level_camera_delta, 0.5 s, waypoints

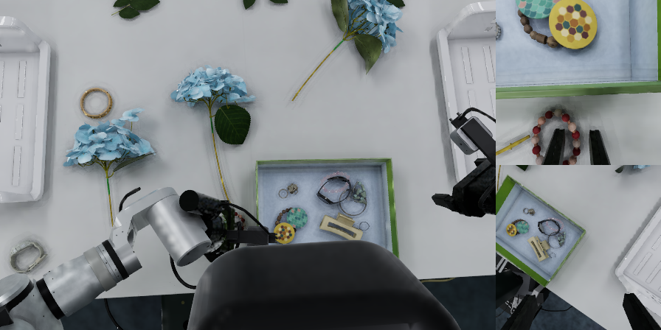R 346 790 116, -25 95 21, 78 7 62, 87. L -38 1038 47, 34 94 -1, -4 0 -100, 24. Camera 1055, 0 98 18, 100 0 0

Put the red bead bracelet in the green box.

R500500500500500500501 L501501500500499501476
